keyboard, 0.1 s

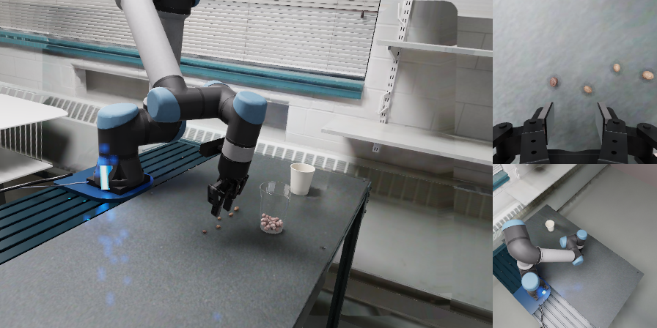R -21 453 884, -17 98 13, 59 0 81, 39. Camera 532, 3 35 94, 100 -9 0

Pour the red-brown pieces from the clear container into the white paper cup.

> d9 r4 s10 i4 e5 j4 z26
